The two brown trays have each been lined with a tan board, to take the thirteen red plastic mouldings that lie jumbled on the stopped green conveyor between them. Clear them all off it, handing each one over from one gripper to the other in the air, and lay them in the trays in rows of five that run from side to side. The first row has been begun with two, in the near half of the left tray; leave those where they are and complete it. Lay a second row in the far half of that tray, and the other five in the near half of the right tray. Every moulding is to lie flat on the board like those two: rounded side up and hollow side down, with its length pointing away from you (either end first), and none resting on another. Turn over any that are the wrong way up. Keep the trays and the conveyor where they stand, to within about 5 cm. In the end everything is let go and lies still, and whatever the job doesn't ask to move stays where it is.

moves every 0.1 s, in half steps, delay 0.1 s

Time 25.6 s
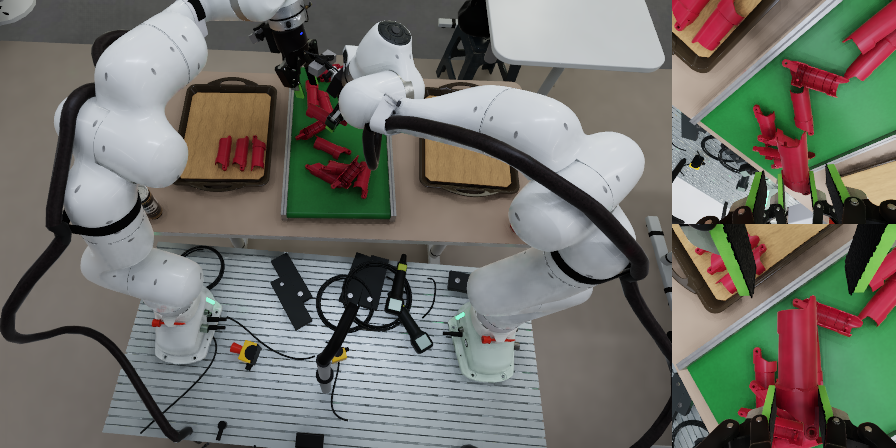C565 R499728422469594511555509583040e590639322 L482711436524593473555510583057e411645348

hold
L502516496502500502500
L504530492504502504500
L509550488504502504500
L511556483504502504500
L509550488
L508538490
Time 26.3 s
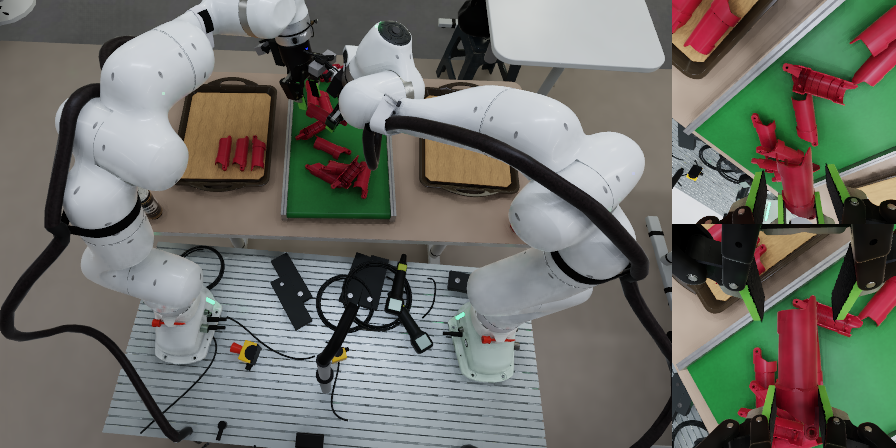C565 R499728422469594511555509583040e590639322 L484721433521594474556510582057e412645347

L504520494
L502512494
L502504496502500500460
L502502498502500500460
L500500500500500500460
